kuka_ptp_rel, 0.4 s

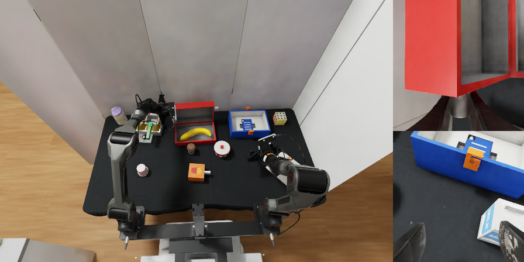R joints -9 82 -16 -30 -23 4, 304 -306 99, 73 10 -67, 28 -95 16, 66. L joints -10 129 -102 -27 37 101, 551 151 124, 49 -35 -80, -86 -4 -50, 16. Camera -199 -4 1042, 55 1 -83, -3 -100 -3

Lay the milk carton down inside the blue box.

R: PTP_REL {A1 -12.14, A2 5.66, A3 3.80, A4 -4.16, A5 -13.12, A6 -1.72}
L: GRIP(0.0)
